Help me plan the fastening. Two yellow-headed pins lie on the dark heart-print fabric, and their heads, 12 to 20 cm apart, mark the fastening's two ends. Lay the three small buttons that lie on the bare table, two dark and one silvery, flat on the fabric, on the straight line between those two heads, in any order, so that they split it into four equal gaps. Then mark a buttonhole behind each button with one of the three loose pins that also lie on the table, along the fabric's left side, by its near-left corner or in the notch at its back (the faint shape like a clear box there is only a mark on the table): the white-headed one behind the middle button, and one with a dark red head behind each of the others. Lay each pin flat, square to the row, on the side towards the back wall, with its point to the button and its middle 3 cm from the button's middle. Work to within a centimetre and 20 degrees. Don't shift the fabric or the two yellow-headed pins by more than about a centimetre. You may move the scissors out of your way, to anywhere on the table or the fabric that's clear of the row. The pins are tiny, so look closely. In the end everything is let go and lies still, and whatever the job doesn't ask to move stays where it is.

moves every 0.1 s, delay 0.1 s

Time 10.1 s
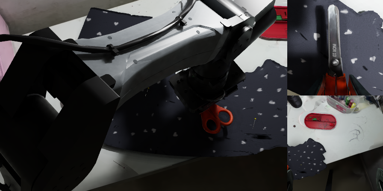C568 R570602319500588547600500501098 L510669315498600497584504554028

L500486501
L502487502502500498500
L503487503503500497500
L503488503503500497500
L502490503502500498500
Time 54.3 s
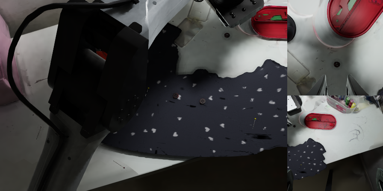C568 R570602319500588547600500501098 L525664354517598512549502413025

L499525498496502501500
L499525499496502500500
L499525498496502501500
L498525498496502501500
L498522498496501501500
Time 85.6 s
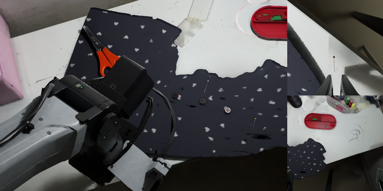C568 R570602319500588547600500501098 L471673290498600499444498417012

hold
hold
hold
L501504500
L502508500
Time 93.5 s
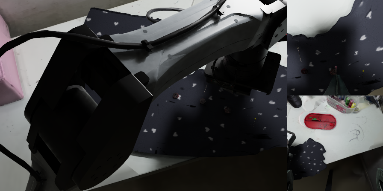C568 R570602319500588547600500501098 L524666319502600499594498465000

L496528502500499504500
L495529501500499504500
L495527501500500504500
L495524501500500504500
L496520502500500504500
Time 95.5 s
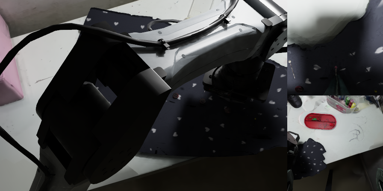C568 R570602319500588547600500501098 L523675319498600499594501466004

L500499500500500500512
L501499500
L502499501
hold
L501483500
L501467501
L498464500500492499500
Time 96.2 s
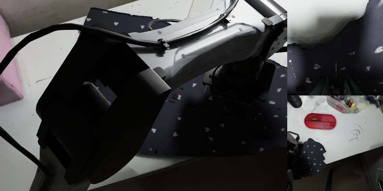C568 R570602319500588547600500501098 L523673319498600499594501466020

L493468497500484499500
L481475491499478500500
L474475489500474500500
L467477486500473499500
L463480488500471499500
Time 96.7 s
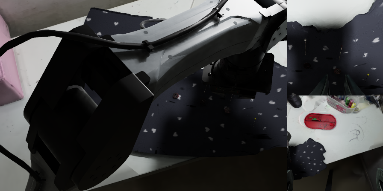C568 R570602319500588547600500501098 L520666317498600498599502483020

L462484490501470498500
L464487491502470498500
L466489490502471497500
L467490491502471497500
L466491491502471497500
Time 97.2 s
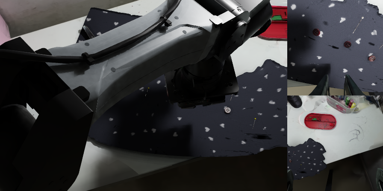C568 R570602319500588547600500501098 L505663312497600497598504517020

L466492491502471497500
L466493490502471498500
L467494490502472498500
L467496490502472498500
L465497489502472498500
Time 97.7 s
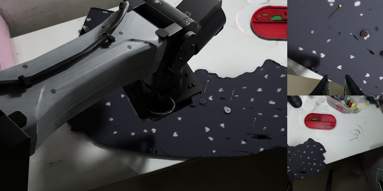C568 R570602319500588547600500501098 L491661308497600498587503549020

L465497489502472498500
L465498488502472498500
L466499488501472498500
L465500488501472499500
L465501488501472499500
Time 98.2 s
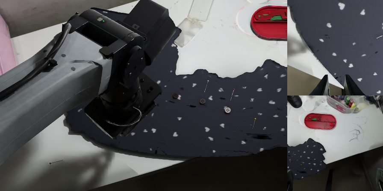C568 R570602319500588547600500501098 L477662304498600498566502575020

L466502487501472499500
L466502486501473499500
L466503486501473499500
L466504486501473499500
L466505485500473499500
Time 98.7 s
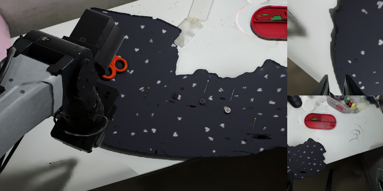C568 R570602319500588547600500501098 L463663299499600499536501593020

L466507485500474499500
L467508485500474499500
L479506489500482499500
L482507490500484499500
L484508491501485499500
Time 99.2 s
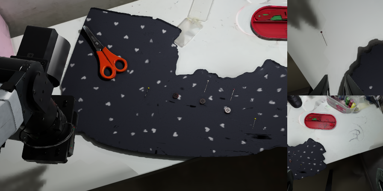C568 R570602319500588547600500501098 L451665295499600499506501600020

L481509489500484499500
L487506491501489499500
L492506495501489499500
L494508495501488499500
L494509494500486499500
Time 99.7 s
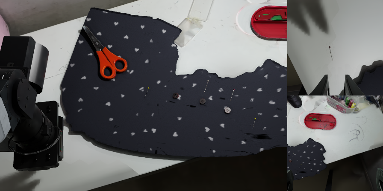C568 R570602319500588547600500501098 L445668293499600499490501599020

L494509494500487499500
L497508496501491499500
L499510496500494499500
L500510496500496499500
L500509496500497499500
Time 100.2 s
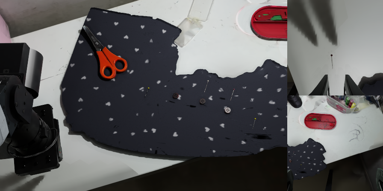C568 R570602319500588547600500501098 L444670293499600499480501598020

L500506496
L500504496
L500503496
L500503495
L500503494
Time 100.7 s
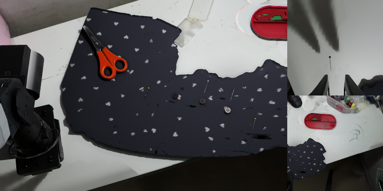C568 R570602319500588547600500501098 L444672293499600500479500598020

L500503495
L501501497
L501500499
hold
hold
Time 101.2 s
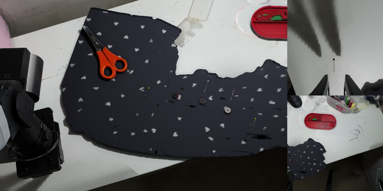C568 R570602319500588547600500501098 L444673292500600499477501597020

hold
L500504499
L501508498
L501508499
L501507501
L502507503
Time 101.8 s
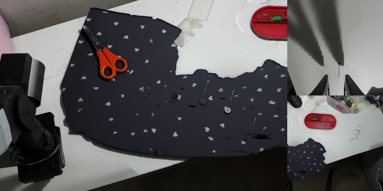C568 R570602319500588547600500501098 L444675291500600498477502597020

L502508502
L502509501
L501510502
L501507502
L501505503
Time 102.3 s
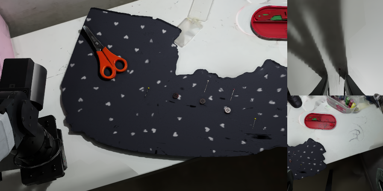C568 R570602319500588547600500501098 L444677290500600499476501597020

L501502503
L501502503
L501502503
L501502503
L501502503
L501502503
L501502503500501500495
L501502503501501500495
L501502502500501500495
L501502501500501500495
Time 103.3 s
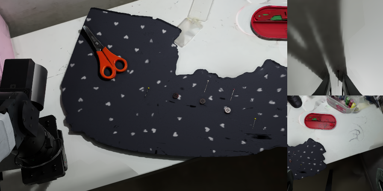C568 R570602319500588547600500501098 L444678291500600499476501597015

L501502501500501500495
L501502500499501500495
L502502499499501500495
L502502499499501500495
L502502499499501500495
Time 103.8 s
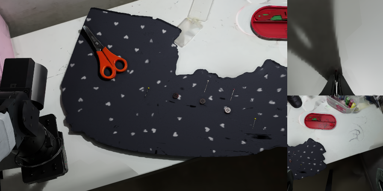C568 R570602319500588547600500501098 L444678292500600500476500597004

L501502498
L501502498
L501502498
L501502498
L501491498
L501480498
L503477503
L505475512
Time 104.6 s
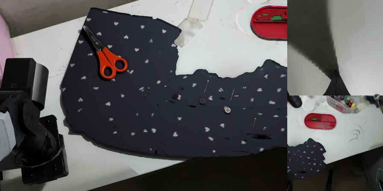C568 R570602319500588547600500501098 L444676291500600499476501597000

L504482511
L502489505
L500493499
L500493500
L500494501
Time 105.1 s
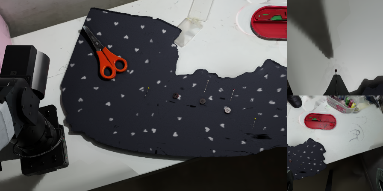C568 R570602319500588547600500501098 L445673293500600499477501597000

L500494502
L500496502
L500497501
L500498501
hold
